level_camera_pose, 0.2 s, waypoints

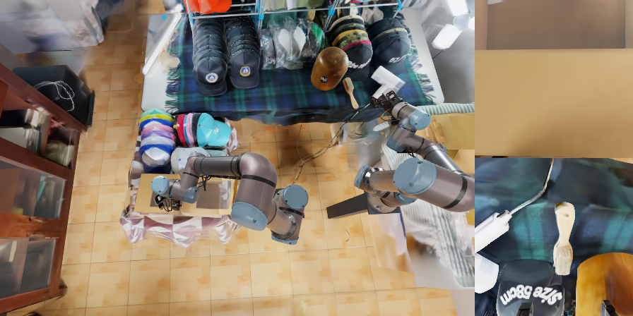R 711 1162 702, -13 64 75, -99 0 -17, 57. L -304 1360 225, 7 100 -1, -5 0 -100, 87. Camera 1456, 0 95 31, 100 0 0
R678790426487564575401500483057 L424840306507600499495500400087

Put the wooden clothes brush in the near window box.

R679798433487559579401500484057 L424840306507600499496500400088
